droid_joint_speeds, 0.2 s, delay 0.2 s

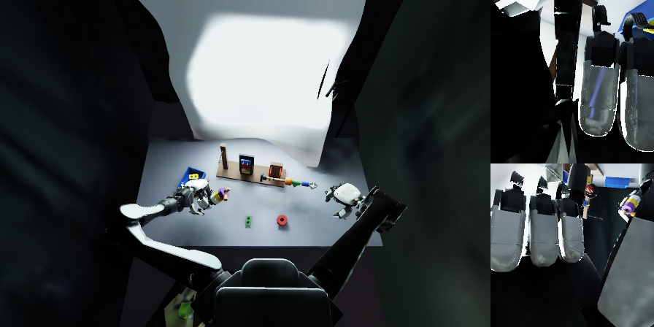R joints -99 -38 63 5 84 -27, 343 -306 120, -23 71 -66, -91 -41 -12, 56, tips 42 117 75, 45 35 81, 22 79 11, 36 77 -2, 48 77 -19. L joints 52 -37 49 -36 -16 58, 345 236 84, -21 -68 -70, 95 4 -32, 24, tips 20 -98 80, 21 -47 81, 16 -73 18, 32 -72 8, 49 -71 -4. Camera -127 50 1248, 51 3 -86, 6 -100 0

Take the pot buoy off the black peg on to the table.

[0.00, 0.00, 0.00, 0.00, 0.00, 0.00, 0.36, 0.000, 0.000, 0.000, 0.000, 0.000, 0.000, 0.000, 0.000, 0.000, 0.000, 0.000, 0.000, 0.000, 0.000, 0.000, 0.12, -0.04, -0.03, 0.45, -0.37, 0.20, 0.90, 0.000, 0.000, 0.000, 0.000, 0.000, 0.000, 0.000, 0.000, 0.000, 0.000, 0.000, 0.000, 0.000, 0.000, 0.000]
